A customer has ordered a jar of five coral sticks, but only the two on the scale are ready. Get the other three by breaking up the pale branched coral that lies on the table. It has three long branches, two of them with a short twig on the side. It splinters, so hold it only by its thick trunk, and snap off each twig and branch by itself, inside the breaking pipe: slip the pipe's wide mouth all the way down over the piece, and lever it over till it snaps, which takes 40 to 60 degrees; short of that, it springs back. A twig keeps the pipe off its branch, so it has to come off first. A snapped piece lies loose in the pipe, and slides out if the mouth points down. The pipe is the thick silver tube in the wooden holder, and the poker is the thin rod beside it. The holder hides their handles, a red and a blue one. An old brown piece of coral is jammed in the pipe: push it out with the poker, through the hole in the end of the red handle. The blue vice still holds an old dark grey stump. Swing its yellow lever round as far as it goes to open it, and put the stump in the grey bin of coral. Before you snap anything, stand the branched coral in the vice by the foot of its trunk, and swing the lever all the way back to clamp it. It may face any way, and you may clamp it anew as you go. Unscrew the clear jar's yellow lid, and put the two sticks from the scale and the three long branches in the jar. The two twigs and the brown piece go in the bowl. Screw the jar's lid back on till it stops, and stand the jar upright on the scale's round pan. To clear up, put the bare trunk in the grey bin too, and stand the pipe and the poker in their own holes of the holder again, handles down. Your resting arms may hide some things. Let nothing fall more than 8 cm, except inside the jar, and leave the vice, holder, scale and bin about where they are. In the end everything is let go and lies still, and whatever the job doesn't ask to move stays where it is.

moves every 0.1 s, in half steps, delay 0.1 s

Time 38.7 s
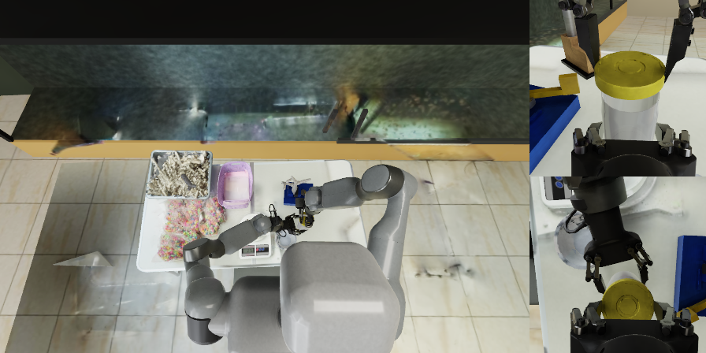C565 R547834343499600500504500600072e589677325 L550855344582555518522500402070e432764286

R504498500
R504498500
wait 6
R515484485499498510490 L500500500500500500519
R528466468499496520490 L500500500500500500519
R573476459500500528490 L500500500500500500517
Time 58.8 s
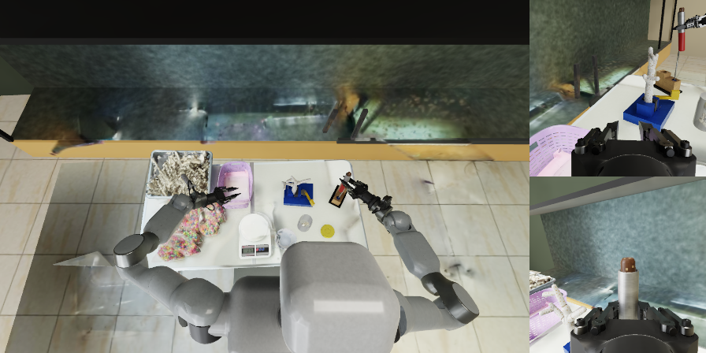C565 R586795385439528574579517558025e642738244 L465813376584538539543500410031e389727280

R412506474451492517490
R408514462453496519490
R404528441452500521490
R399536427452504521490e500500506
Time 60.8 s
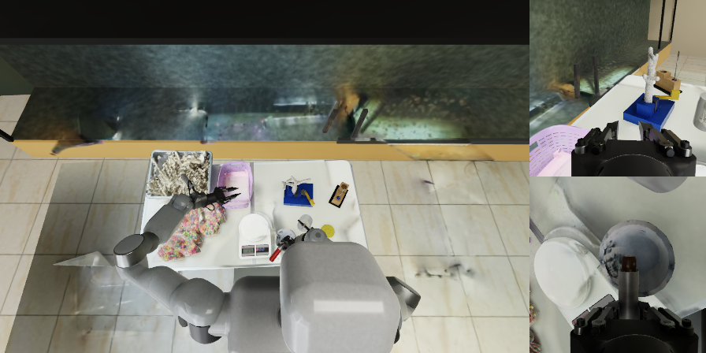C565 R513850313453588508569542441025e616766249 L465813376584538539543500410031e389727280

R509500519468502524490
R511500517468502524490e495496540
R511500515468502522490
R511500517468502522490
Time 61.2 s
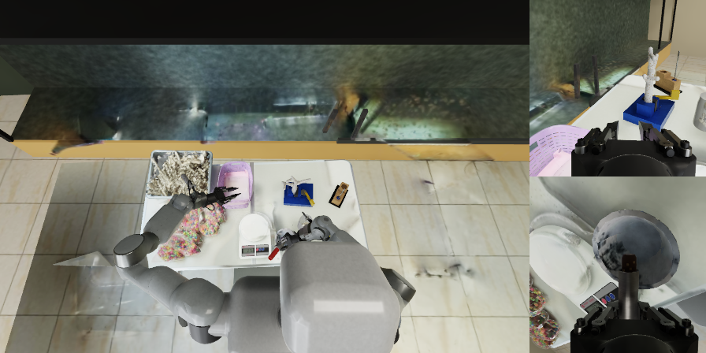C565 R510850312436575484561537430025e613767256 L465813376584538539543500410031e389727280

R507500515477502518490
R507502515483502513490
R502500506490500505490e476514502
R500500506e480512495
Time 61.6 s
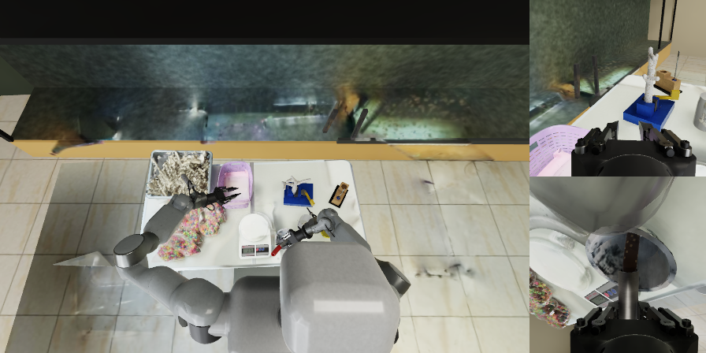C565 R512850313428564473557532424025e610767261 L465813376584538539543500410031e389727280

R492496501
hold
hold
hold
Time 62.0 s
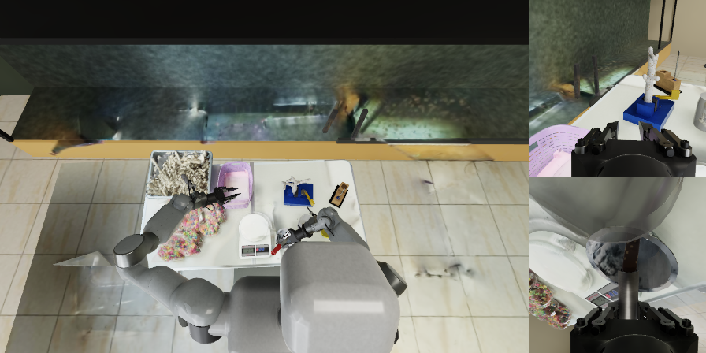C565 R511850314428564473556532424025e608769261 L465813376584538539543500410031e389727280

R487486481504500498490
R472474466508500495490
R478458497519488485490
R494448536530478476490e496494534
R504442586536472472490e487486577
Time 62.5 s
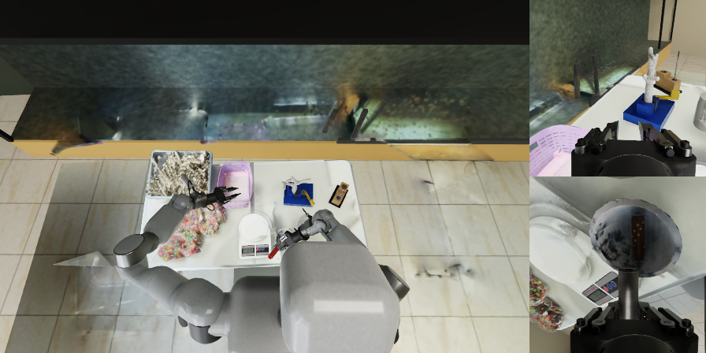C565 R509846312435572476563533429025e609768260 L465813376584538539543500410031e389727280

R507446607534468472490
R512454621534468472490
R512458625534468472490e482446623
R514464623534470470490e486432623
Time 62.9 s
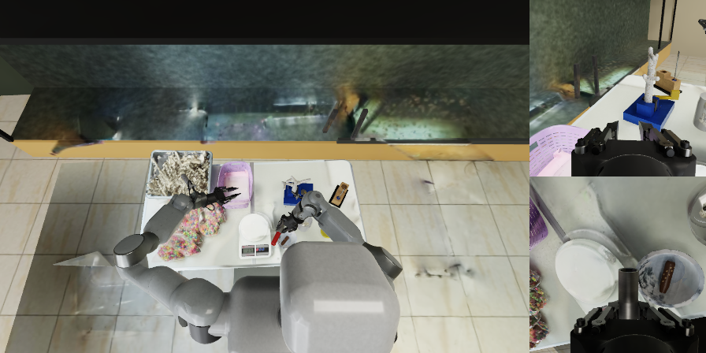C565 R512837332457588483583532453025e604764278 L465813376584538539543500410031e389727280

R524466628536468468490
R518470613532472472490
R511474599526476476490e477436581
R505482569519482481490e489436569
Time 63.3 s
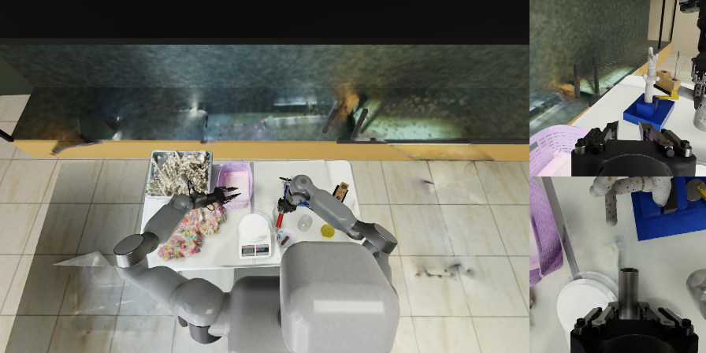C565 R515832355478597497595521478025e600754296 L465813376584538539543500410031e389727280

R512484555515486485490
R508494527507492492490
R501498510e501486512
Re504490506
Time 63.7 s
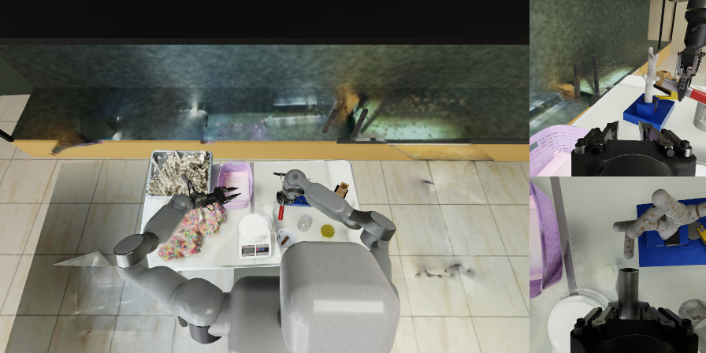C565 R517829363485599504598515487025e598746305 L465813376584538539543500410031e389727280

hold
R504500500
R504502500
R504502500
R504502500
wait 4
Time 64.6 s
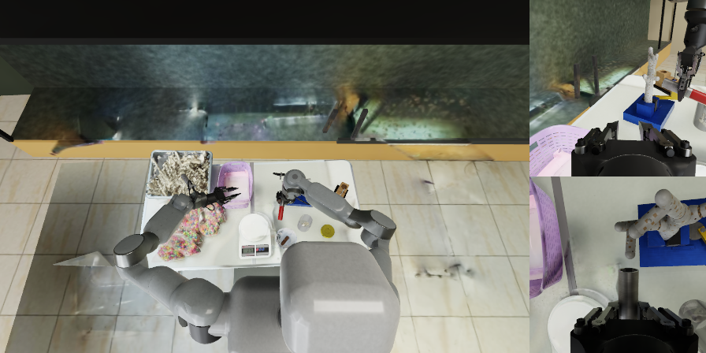C565 R516829363486599504598515488025e598745305 L465813376584538539543500410031e389727280

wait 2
R501496512502504500490
R502492524
R506496536e496462530
R503498542e494454536
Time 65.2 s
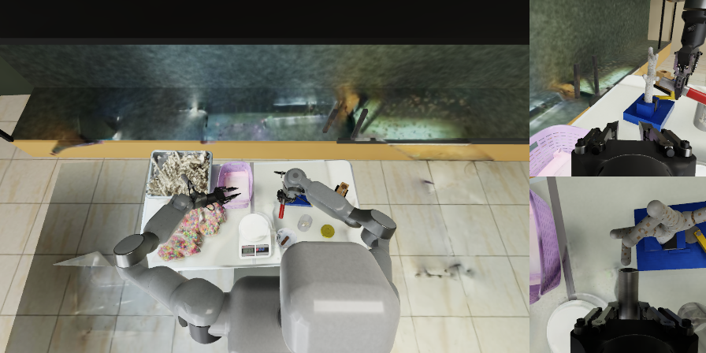C565 R517829366485599504598515486025e598744307 L465813376584538539543500410031e389727280

R513498547
R511500545
R502508526510504497490e501480512
R501514514520506495490e518486501
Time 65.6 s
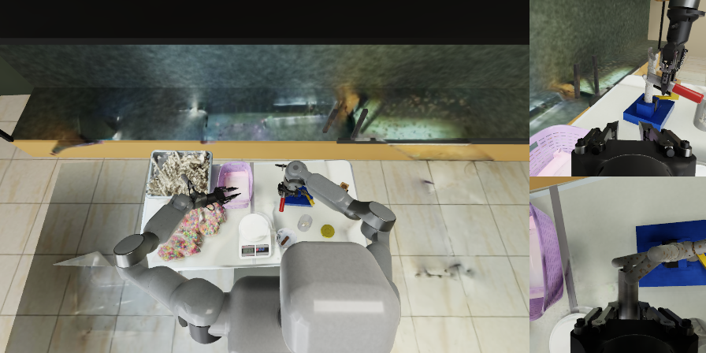C565 R518829375485599507598516485025e597738311 L465813376584538539543500410031e389727280

R506516504526500494490
R506516504530502494490
R506516504530504494490
R506518502528502494490
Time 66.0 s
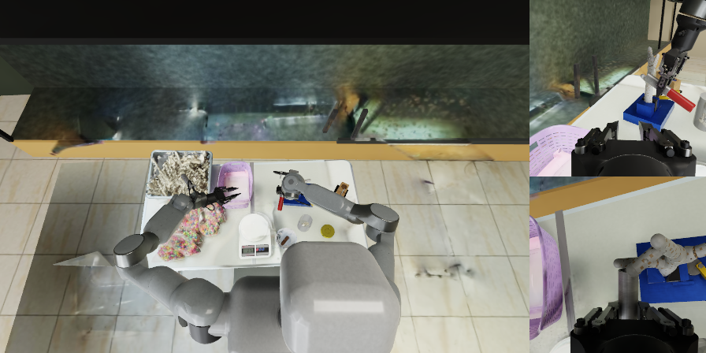C565 R518831378489596527598515485025e600738310 L465813376584538539543500410031e389727280

R504516506530502494490
R503516508532504494490
R503516512538504495490
R503516514545506493490
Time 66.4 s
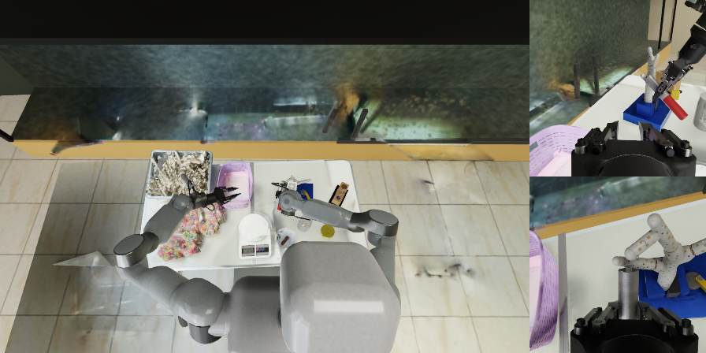C565 R518834381494587550598515486025e601742306 L465813376584538539543500410031e389727280

R503516512543506493490
R499518510539504493490
R495528492520502495490
R490540473
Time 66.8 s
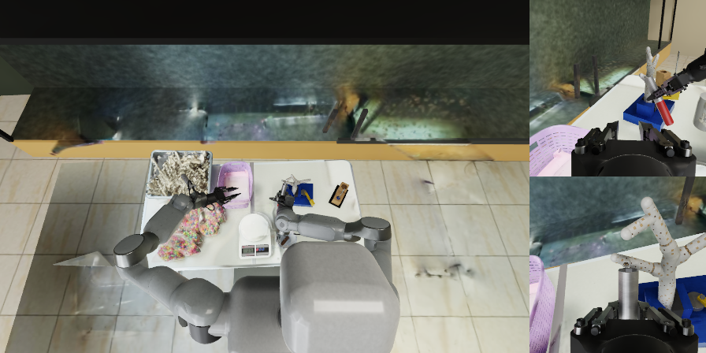C565 R519836384499569573598515486025e599748302 L465813376584538539543500410031e389727280

R491524481
R493510491
R494500500
R494498500
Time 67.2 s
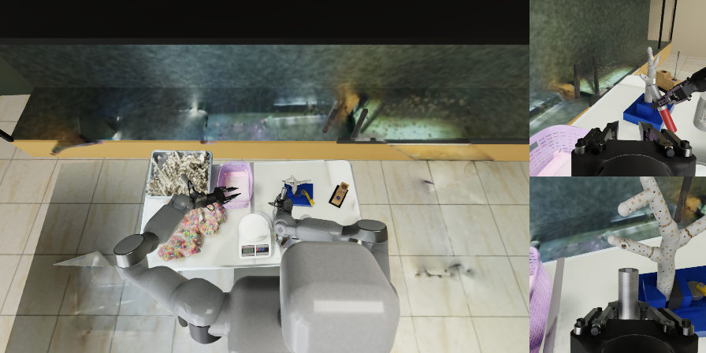C565 R519840381500568573598515486025e597751301 L465813376584538539543500410031e389727280

R494498500
R494498500
R494498500
R494498500
R496498500
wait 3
R496496476497502512490
R495494452494502524490
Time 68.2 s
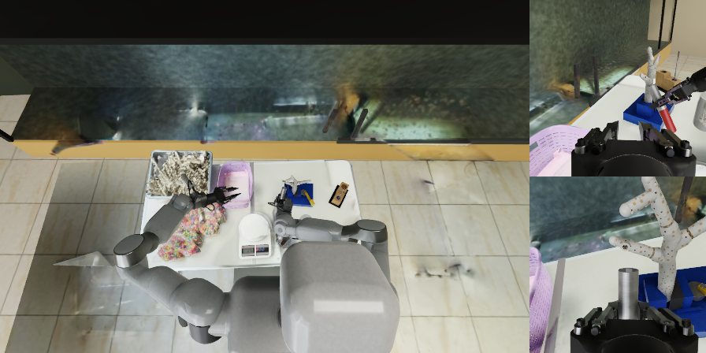C565 R518840381499568573598516486025e598751300 L465813376584538539543500410031e389727280

R497494418487504537490
R499494400483506547490
R493494391483506551490
R494498387482508553490
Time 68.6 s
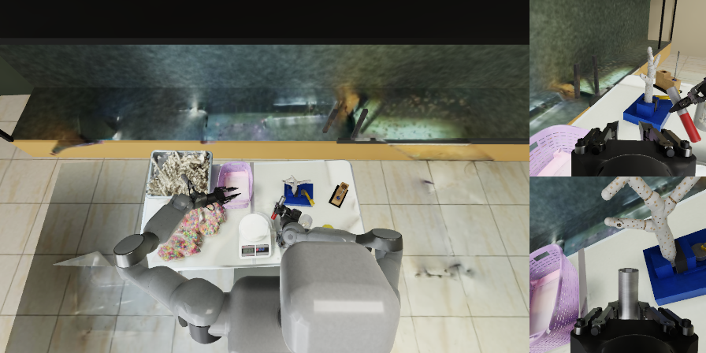C565 R513837365479571568588543482025e610752290 L465813376584538539543500410031e389727280

R492508385482508553490
R490516385481508551490
R492528383481506549490
R492534385481506551490
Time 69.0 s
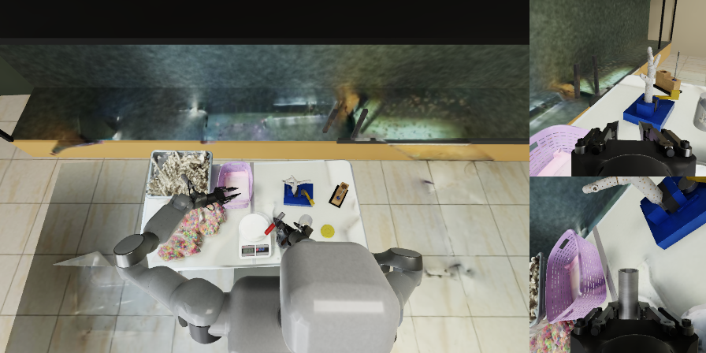C565 R507836344454564561564572472025e623753273 L465813376584538539543500410031e389727280

R498554382479506549490
R506568384481508549490
R512562415477506543490
R518550445472504534490
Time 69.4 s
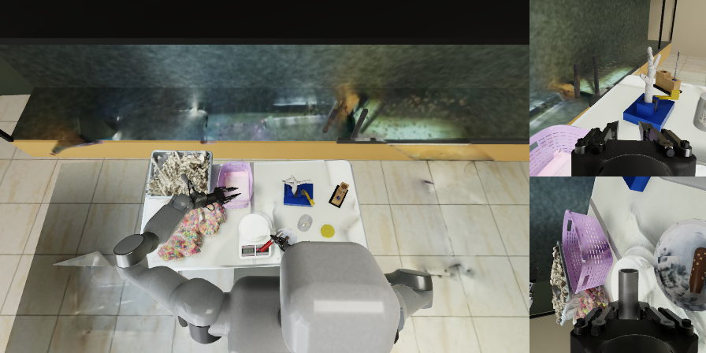C565 R503843322433550555532586461025e628755257 L465813376584538539543500410031e389727280

R517518489474504532490
R518510501474502528490
R519506509474502528490
R517502513476502528490
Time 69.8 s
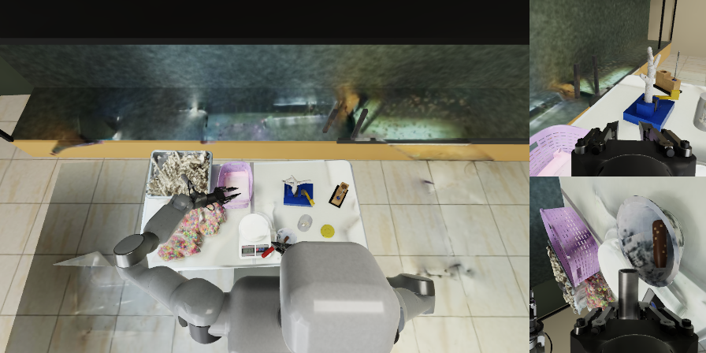C565 R504847317422542546510581443025e629755254 L465813376584538539543500410031e389727280

R517502515476502526490
R515502513476502526490
R511502513481502521490e487514489
R509504511487502515490e487516485
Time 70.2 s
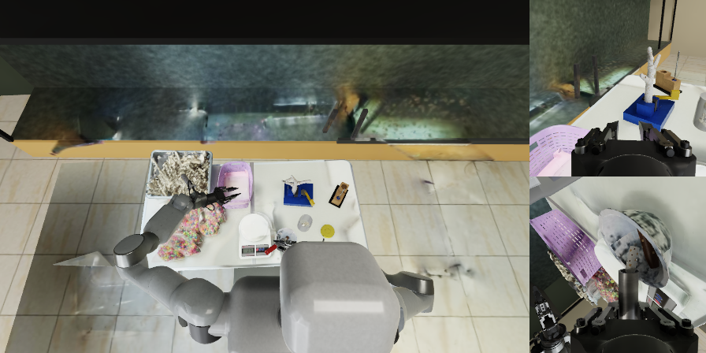C565 R507846318414533540494571430025e628755255 L465813376584538539543500410031e389727280

R504504504493502510490
R504508500
hold
hold
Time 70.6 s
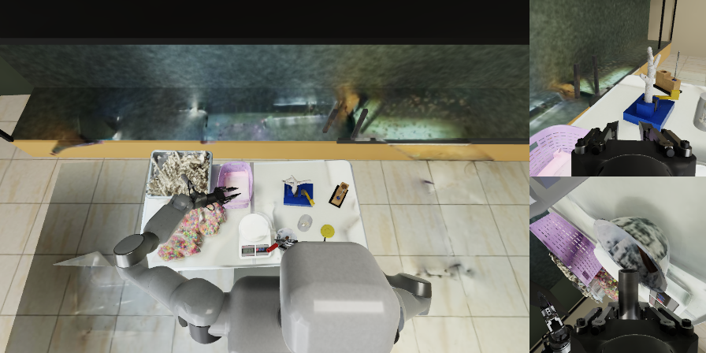C565 R507846319413529539490567427025e627757253 L465813376584538539543500410031e389727280

hold
R492488495507500488490
R483474489515500479490
R480448525516502469490
R489444569513506459490e515482509
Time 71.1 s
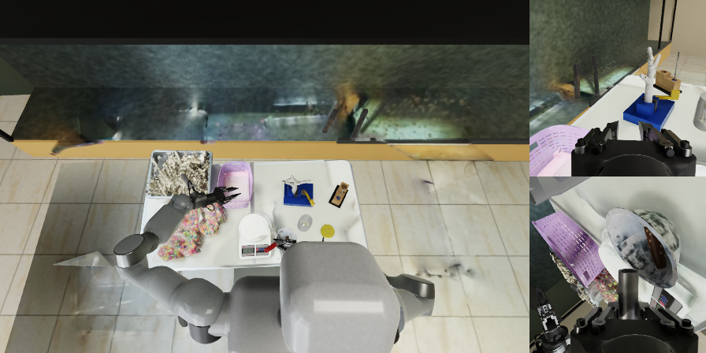C565 R506845320417537542498573431025e628755253 L465813376584538539543500410031e389727280

R494426614513508459490e502492528
R495424630511508459490
R493426634509508458490
R487422637509508460490
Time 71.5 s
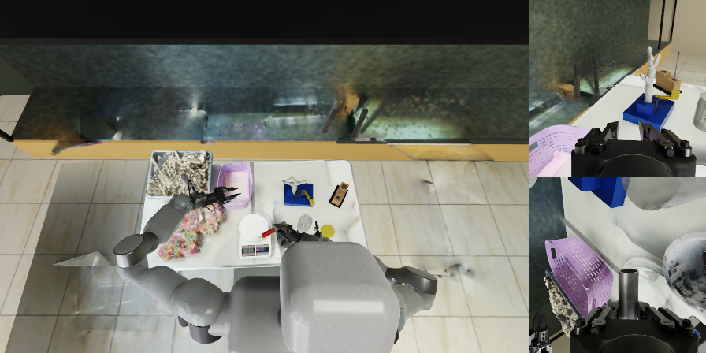C565 R507837337434558548517574434025e629753257 L465813376584538539543500410031e389727280

R485424637509508460490
R485426635509508458490
R484434625509508462490
R484438619506506464490
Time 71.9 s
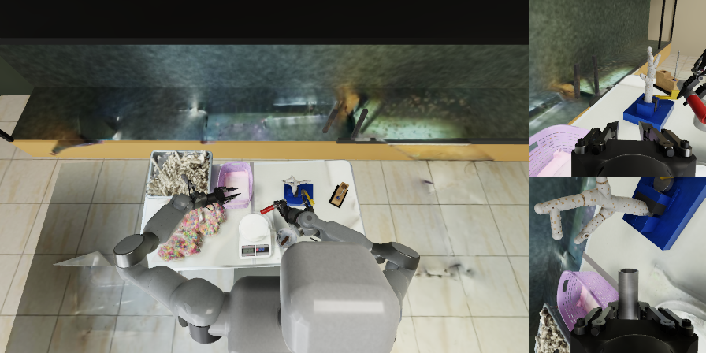C565 R508824366463575555537566435025e617754281 L465813376584538539543500410031e389727280

R486456587504504472490e429488579
R487462567505502482490e443496548
R490486525501502492490
R495494510
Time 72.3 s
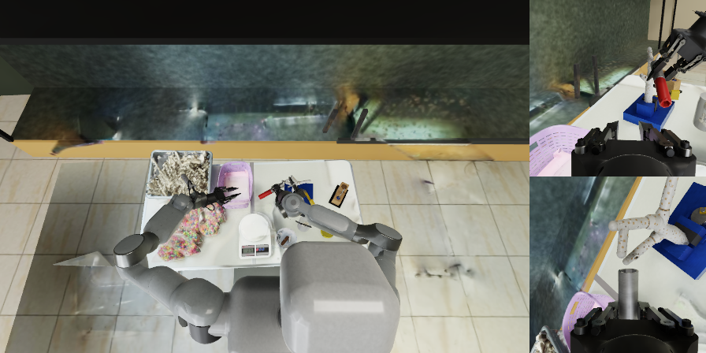C565 R507817381478579558546561435025e605751296 L465813376584538539543500410031e389727280

hold
hold
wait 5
R512498507
R523496514500496500490
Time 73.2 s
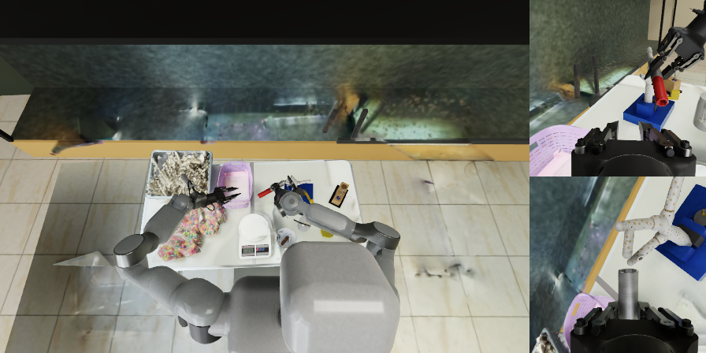C565 R507816382479579558546560435025e603751297 L465813376584538539543500410031e389727280

R537494520
R544492525
R545494523e519502483
R545494521e517504481
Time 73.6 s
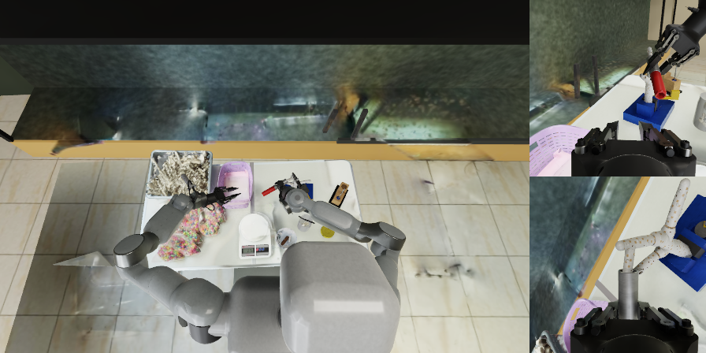C565 R512815385477579557548560436025e607749296 L465813376584538539543500410031e389727280

R534502506494494494490
R520506493491484487490
R515504491489478485490
R515506489489478483490
